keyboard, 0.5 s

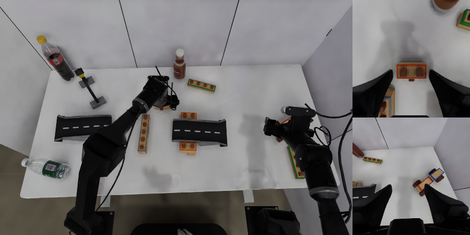R 350 672 304, 7 68 73, 100 0 -10, 79. L -65 820 454, 1 96 26, 100 0 -2, 84. Camera 852, 0 90 43, 100 0 0

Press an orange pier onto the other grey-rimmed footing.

L> d1 f10 w2
